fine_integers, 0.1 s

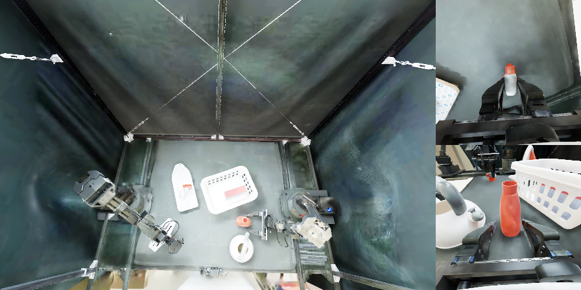R -93 -169 25, 9 96 -25, 100 -10 -1, 60. L -154 260 28, -1 -1 -100, -84 54 0, 22. Camera -174 11 1146, 44 -1 -90, 2 -100 2
-9265,-16857,2536,-14774,-13368,-11331,5957,-15434,26017,2839,14957,-27454,107,2186

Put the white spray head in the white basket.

-9371,-18691,3781,-14780,-13296,-11361,6033,-15038,26213,2842,15044,-27454,-10,0
